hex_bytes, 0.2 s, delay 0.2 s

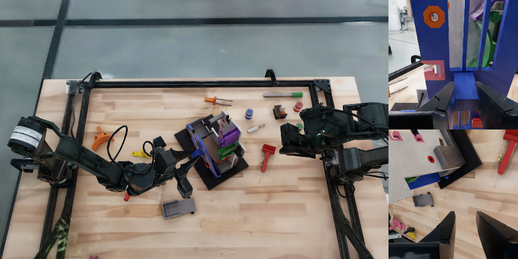R 246 822 321, -58 82 2, 82 58 -3, 19. L -9 865 327, 85 11 51, 52 -3 -85, 18. Camera 1041, -1 90 43, 100 1 0

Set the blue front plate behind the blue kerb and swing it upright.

800800800800800800C1B7DE7F482F7F47D582AFFF
